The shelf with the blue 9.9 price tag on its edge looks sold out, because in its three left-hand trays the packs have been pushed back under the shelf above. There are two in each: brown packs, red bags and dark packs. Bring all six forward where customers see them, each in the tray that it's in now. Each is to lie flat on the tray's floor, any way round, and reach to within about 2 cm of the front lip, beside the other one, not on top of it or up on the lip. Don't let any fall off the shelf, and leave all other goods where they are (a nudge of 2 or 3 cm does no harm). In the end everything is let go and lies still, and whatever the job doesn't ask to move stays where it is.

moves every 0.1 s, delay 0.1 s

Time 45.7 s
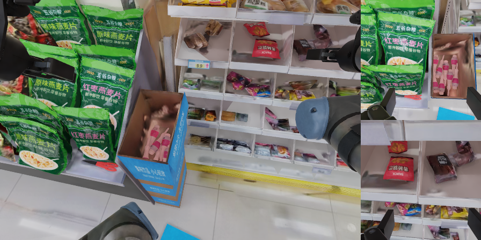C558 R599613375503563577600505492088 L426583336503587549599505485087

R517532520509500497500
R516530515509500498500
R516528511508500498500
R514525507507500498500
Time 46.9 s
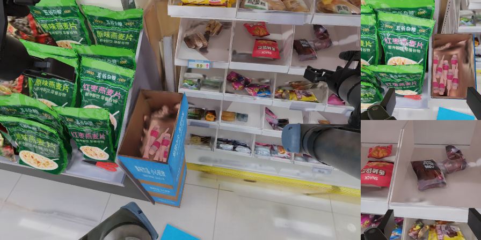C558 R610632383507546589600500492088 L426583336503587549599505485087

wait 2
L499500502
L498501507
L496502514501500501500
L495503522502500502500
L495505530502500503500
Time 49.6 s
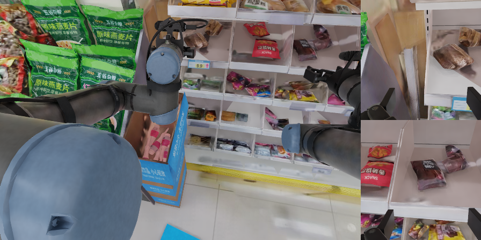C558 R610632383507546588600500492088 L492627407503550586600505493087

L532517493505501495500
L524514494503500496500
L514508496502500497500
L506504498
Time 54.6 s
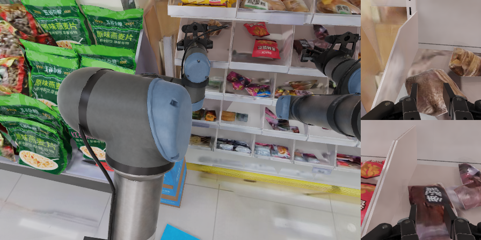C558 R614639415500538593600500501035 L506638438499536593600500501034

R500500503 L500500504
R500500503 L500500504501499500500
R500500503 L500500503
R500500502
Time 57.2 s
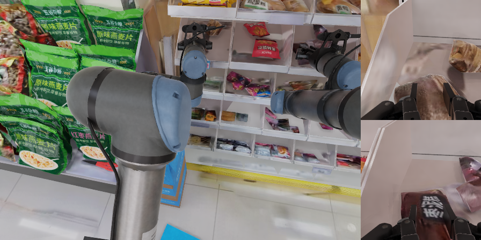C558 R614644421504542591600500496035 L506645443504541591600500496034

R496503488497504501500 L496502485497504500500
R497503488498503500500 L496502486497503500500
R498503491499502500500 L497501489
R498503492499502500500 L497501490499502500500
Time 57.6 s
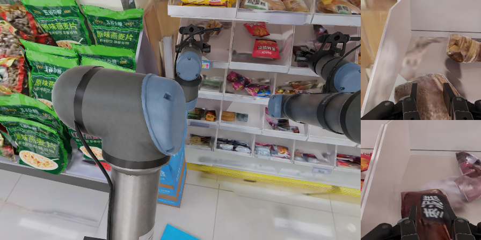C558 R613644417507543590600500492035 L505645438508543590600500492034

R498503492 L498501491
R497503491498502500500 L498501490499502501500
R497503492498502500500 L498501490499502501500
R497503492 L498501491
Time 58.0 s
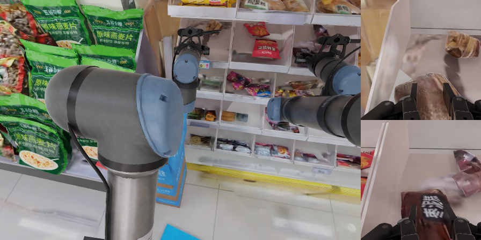C558 R613644415510544589599500489035 L505645435509544589599500489034

R498503494 L498502493
R499496496 L498496496499501500500
R499491498 L499490497
R499485497 L499484498
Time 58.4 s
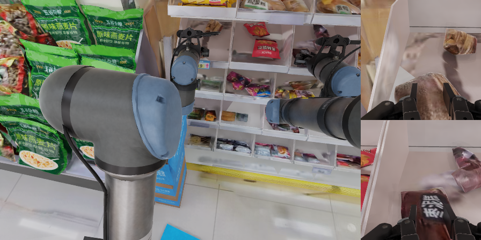C558 R612644413510545589599500489035 L504644433511545589599500488034

R499484498 L499483498499500500500
R499489499 L499489499
R500496500 L499495500
L499498500
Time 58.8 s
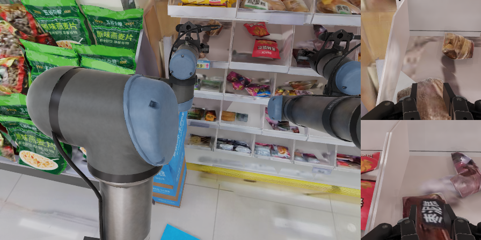C558 R612640413510545589599500489035 L504640432511546588599500488034

L500498500
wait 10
R504499504502503500500 L504500504502501500500
R509499507504505500500 L508500509504503500500
R513501510505506499500 L512501512505504499500
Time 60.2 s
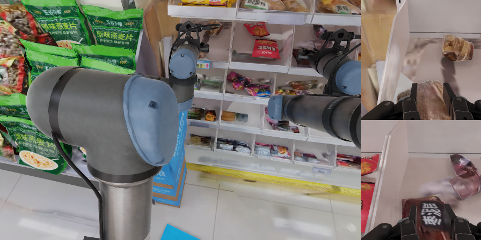C558 R614639414513543589599500485035 L506639434512543589599500487034

R511503509504504499500 L510503510504504499500
R511503510504504499500 L509503510504503499500
R512503510505505499500 L509503511504504500500
R513503510505506499500 L511503513504504499500
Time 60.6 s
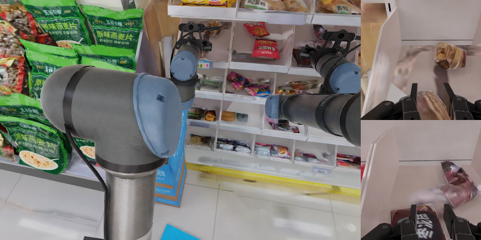C558 R618639418518537591598500480035 L509639438517538591598500482034

R511503509504505499500 L510503510504504499500
R510502509504504499500 L509503510504503499500
R511502510504504499500 L510503511504504500500
R513502510504505498500 L511503513504504499500
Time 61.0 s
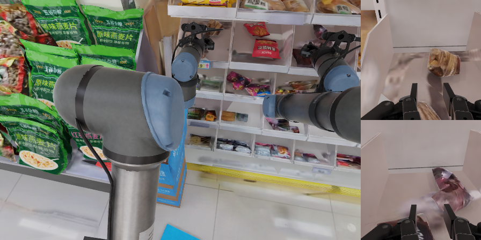C558 R622639421524531592597500474035 L513639442522533592597500477034

R511503509504505499500 L510503510504504499500
R511503509504505498500 L509502510504503499500
R510503510504504499500 L509502511504504499500
R512502511503505498500 L510502512504504499500
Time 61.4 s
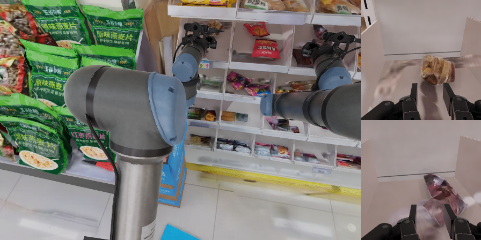C558 R627639424531526592595500468035 L517639446526527592596500473034

R510502509503504499500 L509503510503504499500
R510502508502504499500 L508503509503503499500
R508502508502503499500 L508503508502503499500
R509502507501504499500 L506503508502503499500
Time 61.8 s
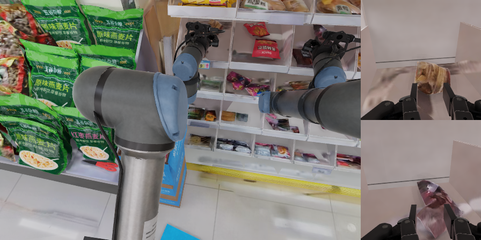C558 R630638428535522591593500464035 L520639449531523592595500468034

R508502506501503499500 L506502508502502500500
R506502506501503499500 L505503507502502500500
R505503506 L505502506
R505503504501502500500 L504503504501502499500
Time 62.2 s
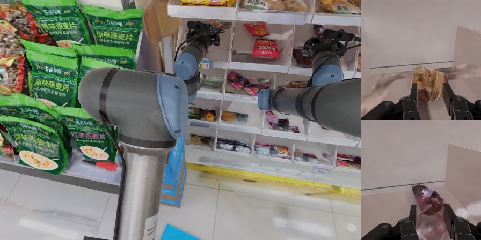C558 R633638430539520590592500460035 L523639451533521592594500466034

R503502504 L503503504
R504502503500502500500 L503503504501502500500
R504502504 L503502504
R504503503500502499500 L503503504
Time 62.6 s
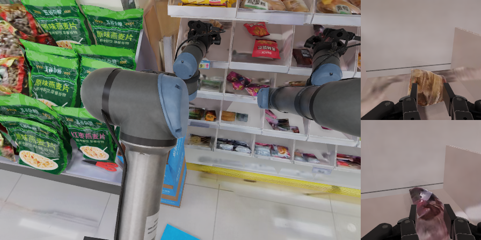C558 R634638431541519589591500458035 L524638453535519592593500464034

R503503504 L502503503500501499500
R503502502500502499500 L503503503
R502502503 L503503502
R502503502 L502503503500501500500
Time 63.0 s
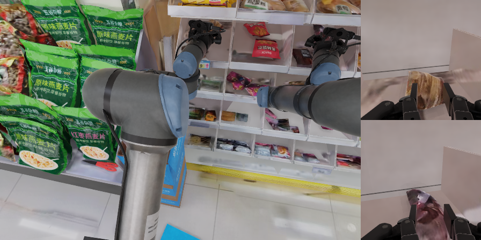C558 R636638432543518589590500457035 L525638454536518591593500463034

R501503503500501500500 L502503502
R502503502 L502503502
R502502502 L501503503
R501503502 L501503503501501500500
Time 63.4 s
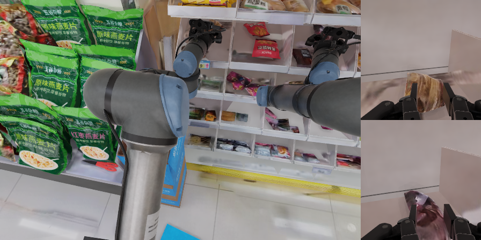C558 R636638433544518588590500456035 L525638455537518591593500462034

R502503502 L501503502
R502503502500501500500 L502503502
R502502502 L501503502
R502503502 L502503503
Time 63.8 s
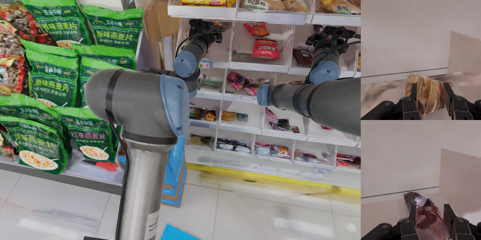C558 R637638433544517588589500455035 L526638455538517591592500462034

R501502502500501500500 L502503502
R501503502 L502503502500501500500
R501503501 L500504500
R499504501 L500504500
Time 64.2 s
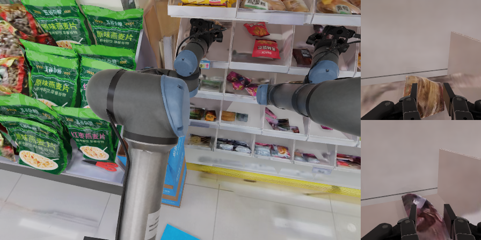C558 R638637434545517588589500454035 L527638456539517591592500461034

R499503500 L499504500
R499503500 L499503500
R500502500 L499503500
R500502500 L500503500
R500502500 L500503500
R500502500 L500503500
R500502500 L499503500
R500502500 L499503500
L500503500
L500503500
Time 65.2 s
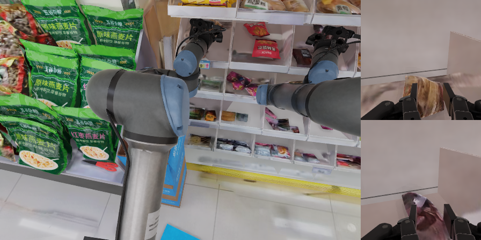C558 R638638434545517588589500454035 L527638456539517591592500461034

L500503500
L499503500
R501502505 L501505506
R502503511498500501500 L502507511498500501500
R503504515 L503508514
R503503515497500501500 L503507513497501502500
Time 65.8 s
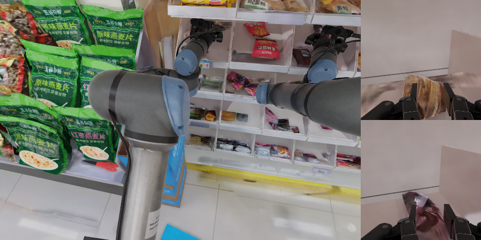C558 R638639437545519587589500454035 L527639459539519590592500461034

R503504515 L503507514497501501500
R503503514498500501500 L503506514496501502500
R503505513498500502500 L502507514495500502500
R503505513497500502500 L502507514495500503500
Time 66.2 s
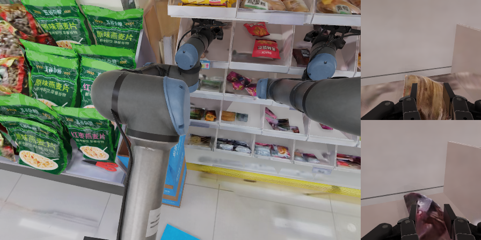C558 R639641442545522587589500454035 L529641464539523589592500460034

R503507511497500502500 L502508511494500502500
R502508508497500502500 L502509508495500502500
R502509503497500502500 L501509503495500502500
R501510501497500501500 L500508501497500502500
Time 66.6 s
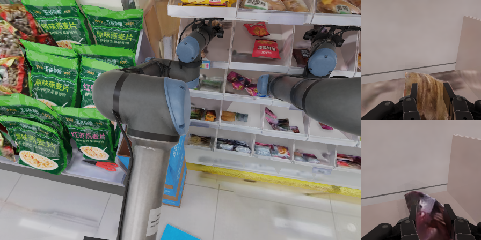C558 R640643445544527586589500454035 L529644467538530587592500460034

R501507495 L499508493
R501504490498500501500 L499504487499499500500
R501502486 L500504483
R501502489 L501503487499498500500
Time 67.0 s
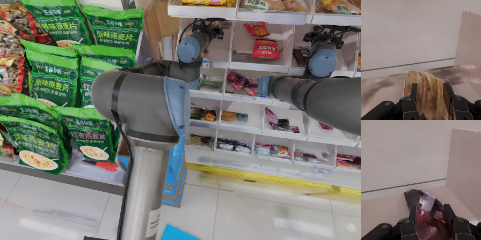C558 R640645443543529585589500455035 L529645464537531587592500461034

R501502489498501501500 L500504487
R501503488 L500503485
R502503485 L500504482499499500500
R501502488 L500504485
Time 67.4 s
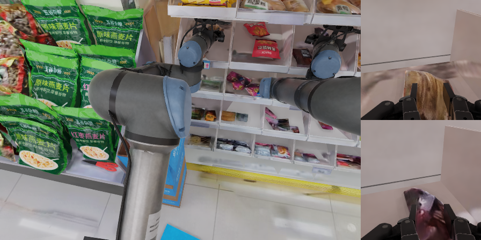C558 R640645439544530585589500454035 L529645459536531588592500462034

R501502488498500500500 L500504486
R501502487 L500503485499499500500
R501502485498500501500 L500503483
R501502488 L500503485
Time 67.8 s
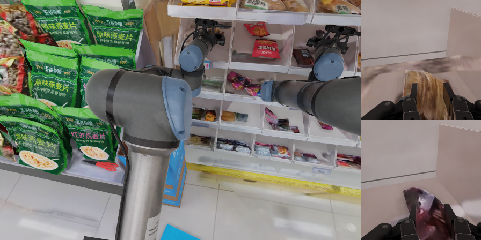C558 R640645434544531584589500454035 L529645453535532588593500463034

R500502488498500501500 L500503485499499500500
R500502487 L500503485499498501500
R500502485497500501500 L500503483
R500502488 L500503486498499501500
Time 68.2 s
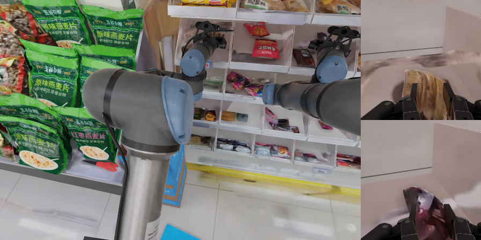C558 R640645430543533584589500454035 L529645448533532589594500465034

R500502488 L500503485497499501500
R500502487499500501500 L501503484495499501500
R500503485498500501500 L500503482495499502500
R500503488 L500503486496499501500
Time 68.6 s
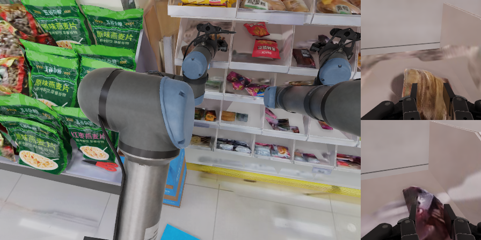C558 R640645425543535583589500454035 L529645443532536588594500466034

R500502488497500501500 L500503486496499501500
R500502487497500501500 L500503485496499501500
R499502485496500502500 L500504482495499502500
R499502488497500502500 L500503486496499502500
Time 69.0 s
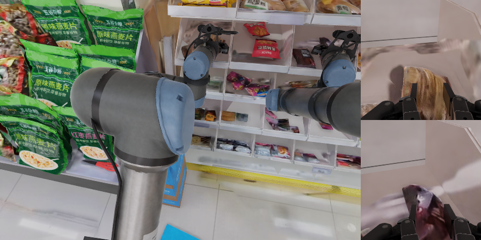C558 R640645421542538582589500454035 L529645438530540587595500468034

R499502488496500502500 L500503486495499502500
R499501488496500501500 L500503485494499502500
R499501485496500502500 L500503482493498502500
R499502488497500502500 L500503486494499501500
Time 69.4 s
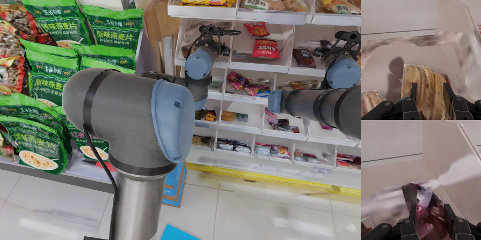C558 R639645417542542581589500454035 L529645433527546584595500469034

R499501488 L500503486494499502500
R499501488498500501500 L500503485493499502500
R498501485497500501500 L500503482492498503500
R498501489 L500503486494499502500
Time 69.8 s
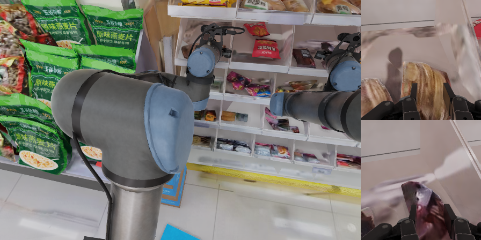C558 R639645412541545580589500454035 L529645428525553581596500471034

R498501488 L500503486495499501500
R498501488499500501500 L500503485496499501500
R497501486498500501500 L500502482496499501500
R498501489 L500502485497499501500
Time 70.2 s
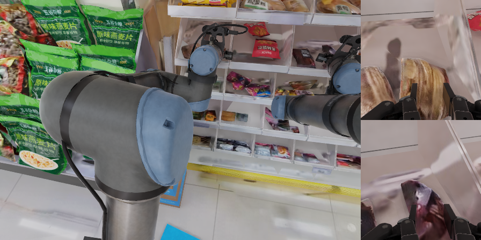C558 R638645408540546579589500454035 L529645423523558578596500472034

R499495493 L500497491
R499490496500500500500 L500491496
R499484498501500499500 L500485498
R499483498 L500483499
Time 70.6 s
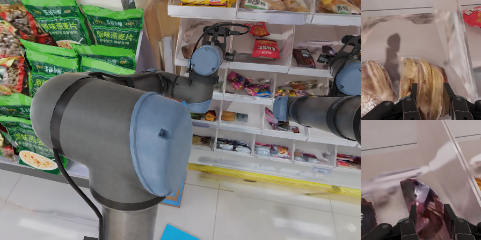C558 R638643406540547579589500454035 L529643420522559577596500473034

R499484495502500499500 L499484495
R498485492503500499500 L498485492
R497484490503500499500 L498486489
R497485491503500498500 L498487491
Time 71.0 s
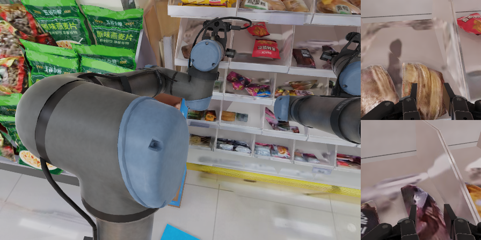C558 R637638404541544580589500454035 L528638418522559578596500473034

R498490494 L499492494
R499495498 L499496497
R500497500
R500497500
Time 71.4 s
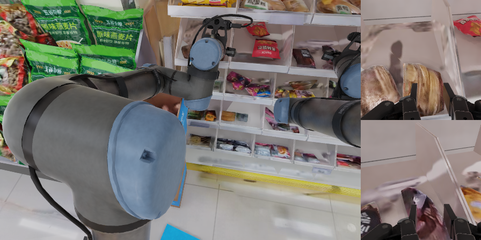C558 R637636402541543580589500454035 L528636417522559578596500473034

R500497500
R500497500
hold
hold
hold
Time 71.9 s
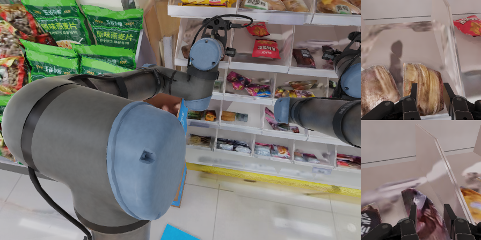C558 R637635402541542581589500454035 L528636417522559578596500473034

hold
R494499501 L496498499500500500540
R488499502 L492497498500500500540
R483499503501499500500 L488495497500499500540
R486500502 L490496497500499500539
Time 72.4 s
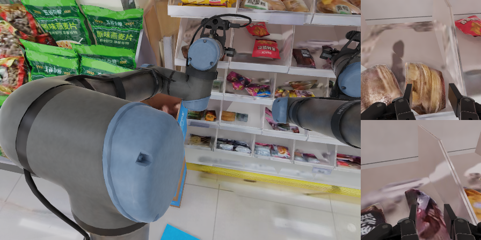C558 R634635403541542581589500455035 L526635416522559578596500473060

R486499502501498500500 L490496497500499500527
R485500502 L490496497500500500515
R483499502501498500500 L488495497
R485499502 L490496498
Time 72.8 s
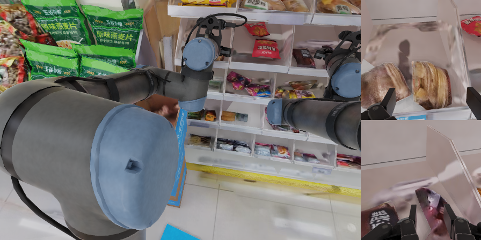C558 R628634404540541582590500457035 L522633414522559578596500473087

R486499502 L490496498
R485499502500499499500 L490496497500499500500
R484499502 L488495497
R486499501501498499500 L490497497
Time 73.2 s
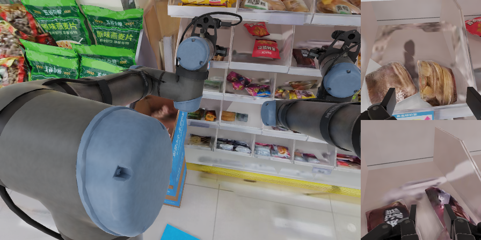C558 R623633405539541583591500458035 L519632413521559578597500474087

R486499502 L490496498
R485500502 L490496497
R483501503500499500500 L488495497501499500500
R486501502 L490497497
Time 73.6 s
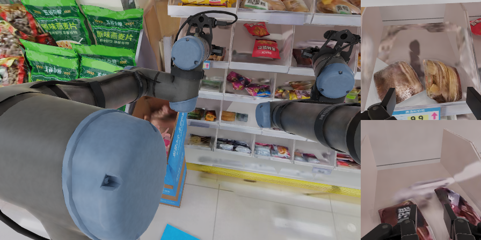C558 R618633405538539584591500459035 L515630412521559578597500474087

R486499502501498500500 L490497497
R485499502 L489496497
R483499502 L488495497
R486500502500499500500 L490496498
